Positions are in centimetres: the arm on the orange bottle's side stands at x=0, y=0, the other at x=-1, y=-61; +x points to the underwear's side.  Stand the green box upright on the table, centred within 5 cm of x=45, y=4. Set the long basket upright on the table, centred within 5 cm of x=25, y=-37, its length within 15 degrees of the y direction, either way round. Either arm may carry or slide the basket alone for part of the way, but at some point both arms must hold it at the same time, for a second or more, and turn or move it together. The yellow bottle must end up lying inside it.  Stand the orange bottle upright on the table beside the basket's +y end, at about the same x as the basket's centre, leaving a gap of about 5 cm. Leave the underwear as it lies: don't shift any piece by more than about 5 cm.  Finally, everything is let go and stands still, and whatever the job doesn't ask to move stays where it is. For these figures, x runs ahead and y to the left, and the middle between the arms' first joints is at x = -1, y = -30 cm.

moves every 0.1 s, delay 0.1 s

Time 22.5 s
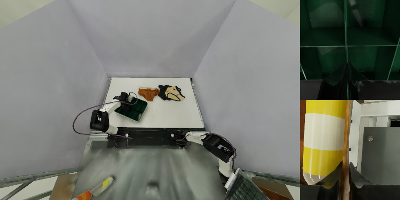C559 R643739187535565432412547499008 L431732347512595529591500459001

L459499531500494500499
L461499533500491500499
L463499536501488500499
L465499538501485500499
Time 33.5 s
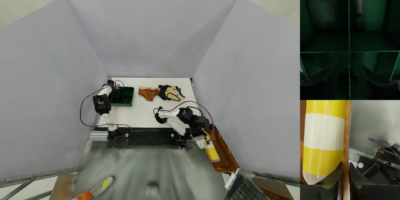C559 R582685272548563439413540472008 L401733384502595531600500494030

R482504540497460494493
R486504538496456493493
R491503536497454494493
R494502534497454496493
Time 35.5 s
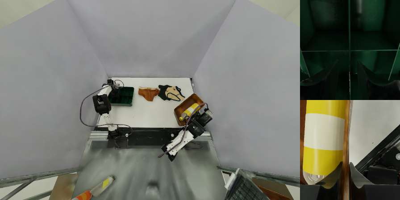C559 R576686308533570563567530432008 L401730385502595531600501494030

R483508553505450503493 L520429488500501499500
R478510552506449503493 L533425480500502498500
R471515551506448504493 L555436469500505495530
R468519549506448505493 L570448465501508493530
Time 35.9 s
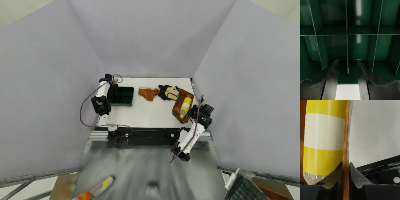C559 R576689320504573568589529464008 L404711386502593536600501492034

R464524546506449506493 L579466462501510491522
R461527542506449507493 L581479463502511490500
R457531539507449507493 L581493462501511490500
R454534535506449508493 L580500465502510490500
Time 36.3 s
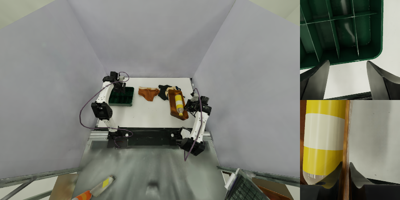C559 R573697335475575561596528504008 L427697377513591540598495479060

R450536531507449509493 L580503471504510489500
R448538528506450510493 L580503475507509489500
R446542524505451511493 L580505478508509489500
R445543520504451512493 L581506480509508489500
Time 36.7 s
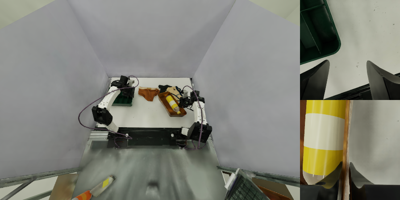C559 R566710348454577544586527544008 L450698366526588539593488465060

R446540515504454513493 L579509483509507489500
R448534513504457513493 L575512485509506489500
R454522509505465514493 L562513490508504491500
R458513505505472515493 L550512496507501493500
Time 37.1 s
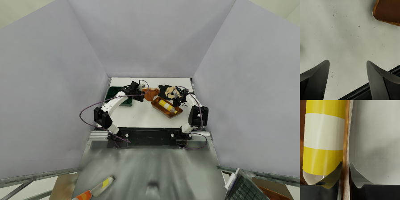C559 R557727357442579520561526574008 L474701357539584538586481453060

R465504496502480515493 L531508503506498495500
R471498490499486515493 L518509507505497497500
R474494486497490515493 L507512507503496500500
R477493483495493515493 L503513505501497501500
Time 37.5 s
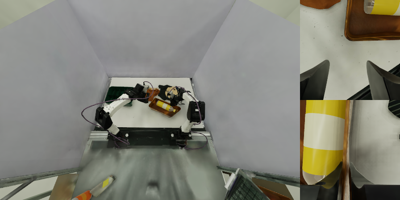C559 R553731362439577516548521585008 L484701355545579542584478450060

R477493482493494515493 L502513503501497502500
R477494481492495515493 L502513502
R477494480492495515493 L502513502
R478493480492496514493 L502513502
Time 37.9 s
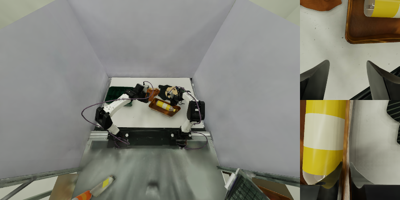C559 R553731363438577515545520587008 L484702356545578543584479451060

R480492482493497513493 L501512501
R483492485494498512493 L501509502
R487493489495499510493 L500504501
R490495492497500508493
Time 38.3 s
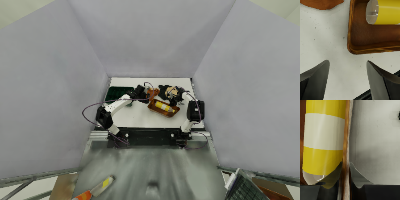C559 R549731360433573511541526587008 L484705356543579543585480452060

R493497495498500506493
R496499497499500503493
R498500498
R500502498
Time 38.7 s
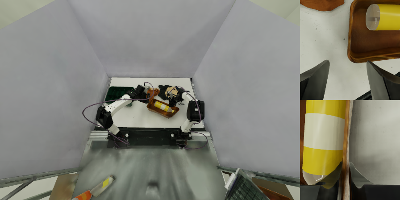C559 R547729359428569509539529587008 L485705357543579544586480452060

R501502499
hold
hold
hold
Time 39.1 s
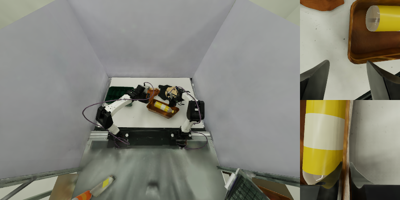C559 R547730358428569508539530587008 L485705356543579544586480452060

L503503502498501501480
L506506505497501501480
L509513508490503505485
L513516510485505508500
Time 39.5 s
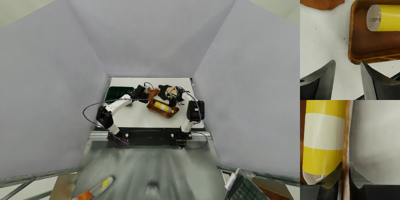C559 R547730358428569508539530587008 L485707357541580542586481453040

L514517508481507510500
L510522501478508512500
L503527492482507509500
L500529487487505506500
